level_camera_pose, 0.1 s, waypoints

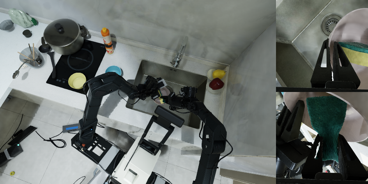R 152 921 315, -75 55 37, 27 77 -58, 20. L 124 913 386, 55 69 48, 45 23 -86, 4. Camera 1006, 0 93 37, 100 0 0
R538730329425555537527577442020 L531728347555569548545523414004

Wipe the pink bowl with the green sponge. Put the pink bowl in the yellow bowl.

R538719324427557537528575439000 L531729347555569547545523414000
